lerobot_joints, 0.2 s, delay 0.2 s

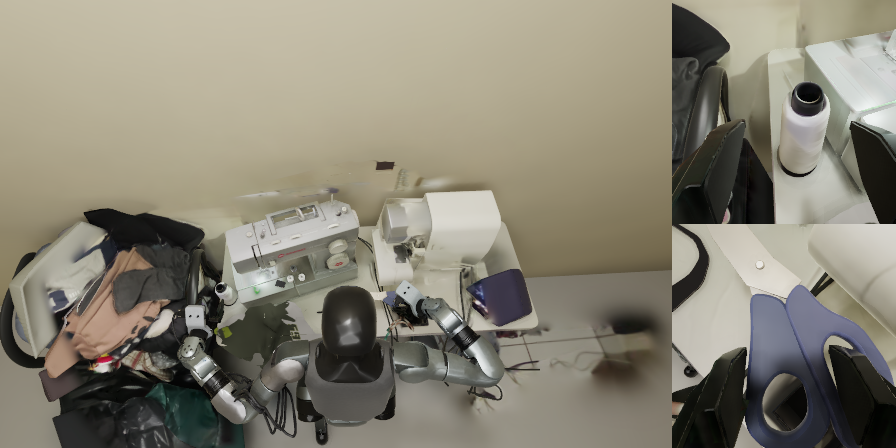R joints 5 -77 -15 -45 59 51 27, 199 -159 103, 36 49 -79, 79 -61 -3, 48. L joints 27 41 63 -3 -42 23 -53, 172 412 139, 94 -4 -33, -3 -100 2, 60. Camera -132 46 1182, 49 0 -87, 3 -100 2
{"right_j1.pos": 4.6, "right_j2.pos": -77.2, "right_j3.pos": -15.0, "right_j4.pos": -44.8, "right_j5.pos": 59.3, "right_j6.pos": 51.1, "right_j7.pos": 27.4, "right_grip.pos": 59, "left_j1.pos": 26.6, "left_j2.pos": 40.8, "left_j3.pos": 62.7, "left_j4.pos": -2.5, "left_j5.pos": -42.4, "left_j6.pos": 23.4, "left_j7.pos": -52.8, "left_grip.pos": 73}

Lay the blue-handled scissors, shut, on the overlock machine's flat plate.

{"right_j1.pos": -13.1, "right_j2.pos": -79.5, "right_j3.pos": -17.8, "right_j4.pos": -31.7, "right_j5.pos": 87.2, "right_j6.pos": 61.6, "right_j7.pos": 4.4, "right_grip.pos": 7, "left_j1.pos": 26.6, "left_j2.pos": 40.8, "left_j3.pos": 62.7, "left_j4.pos": -2.5, "left_j5.pos": -42.4, "left_j6.pos": 23.4, "left_j7.pos": -52.8, "left_grip.pos": 74}
